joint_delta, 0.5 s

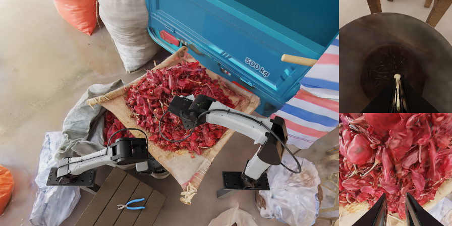R joints 61 97 88 -75 27 38, 224 -149 656, 44 -14 -89, 30 -91 29, 27. L joints -78 161 68 32 -28 -42, 170 7 237, 56 -30 -77, -48 -88 0, 7. Camera -193 -25 1428, 50 -1 -87, 2 -100 3

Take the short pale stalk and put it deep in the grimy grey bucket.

R495505499501510506501 L524530518484531512498
